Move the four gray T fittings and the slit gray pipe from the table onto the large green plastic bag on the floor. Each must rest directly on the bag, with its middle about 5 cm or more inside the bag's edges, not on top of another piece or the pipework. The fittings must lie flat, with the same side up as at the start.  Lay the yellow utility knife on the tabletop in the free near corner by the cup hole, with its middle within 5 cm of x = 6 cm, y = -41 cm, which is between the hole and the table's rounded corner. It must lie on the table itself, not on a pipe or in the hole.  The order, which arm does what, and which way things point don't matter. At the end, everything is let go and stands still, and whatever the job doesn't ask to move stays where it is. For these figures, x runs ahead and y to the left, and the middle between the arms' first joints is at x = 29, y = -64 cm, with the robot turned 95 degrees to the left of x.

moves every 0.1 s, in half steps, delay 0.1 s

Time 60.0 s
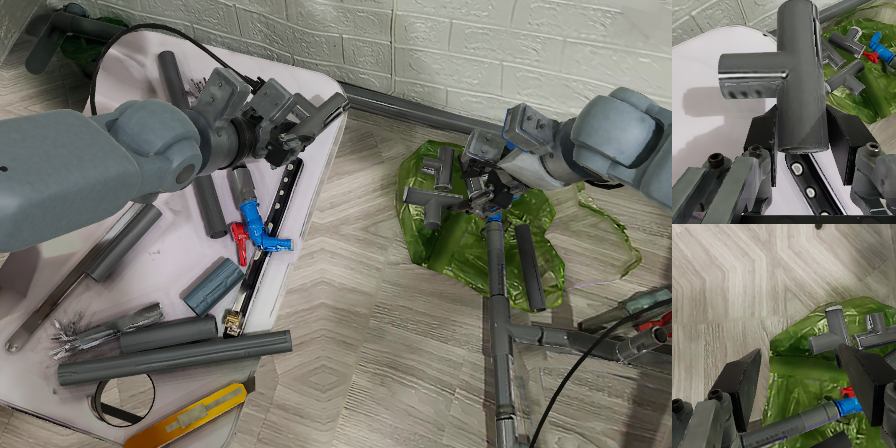C567 R545739364456588516527496596053e627630289 L491720379551572547568500427029e410606290

R518424500496468500500 L522500478500534500490
R516446504498480500500 L511498489502522502490
R496450502500482500500 L513498489502522502490
R477444490496476500500 L522500478500530500490e509508507
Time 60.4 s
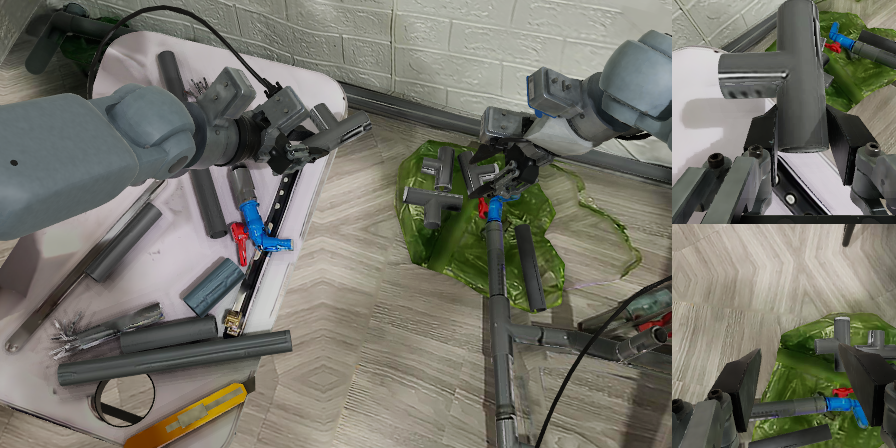C567 R547727363454588504507499600053e627623291 L496720374560572535551500414029e412605291

R476452500498482502500 L515500487502522500490e507510507
R463476508e487508511 L515500487502522500490
R447496503e483520514 L527500474500534500490
R438496498 L531500473500538500490
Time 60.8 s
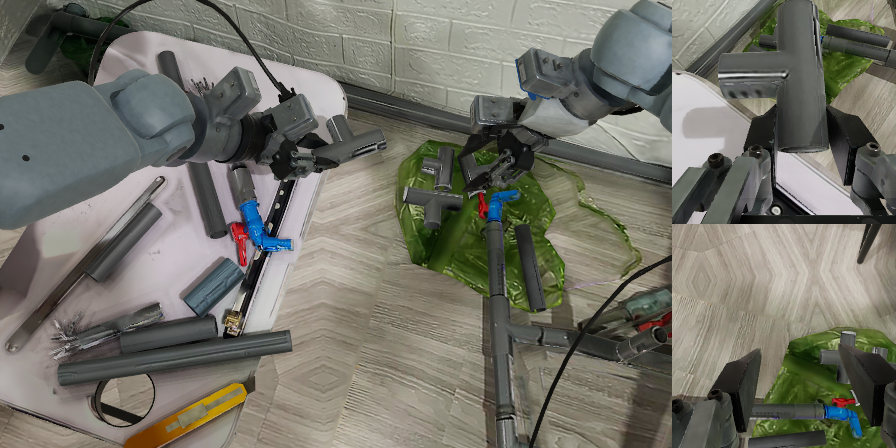C567 R542720362454589498498500600053e624622293 L500719369566572523533500405029e415606293

R454496500 L524502476502536500490
R480498502 L538502480502532502490
R492498501 L548504483500528502490
L541500490500518500490
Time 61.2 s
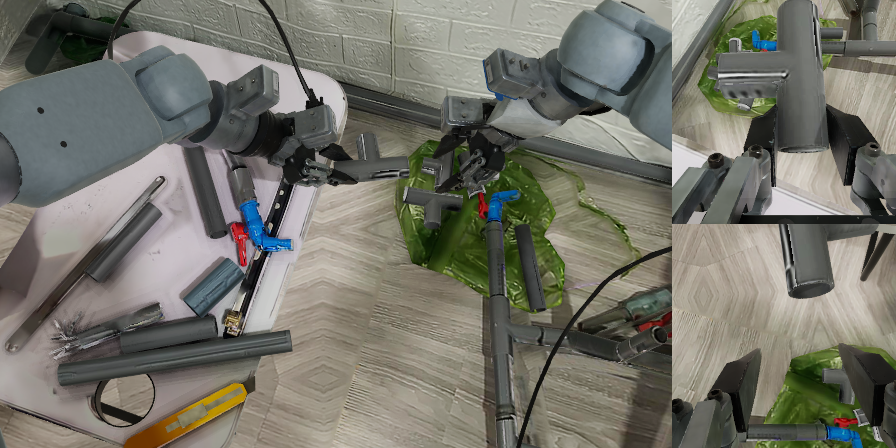C567 R534720362453588498497500600053e621624296 L508719363569572505508500400029e421608297

L530502503
L528502505e506516505
L534500501e504518502
L528498503
